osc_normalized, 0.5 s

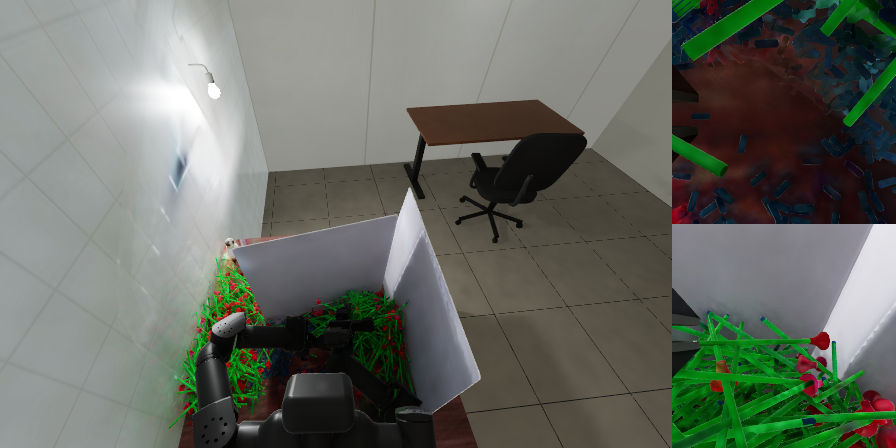R 502 -82 217, 80 -23 -55, -59 -19 -78, 12. L 369 116 14, 0 -1 -100, -100 2 0, 18. Camera -60 -59 1338, 69 3 -73, 2 -100 -2

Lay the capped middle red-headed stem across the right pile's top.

[0.057, 0.191, 0.073, -0.315, 0.227, 0.262, 0.78, 0.002, 0.002, 0.000, 0.000, -0.005, -0.003, 1.00]
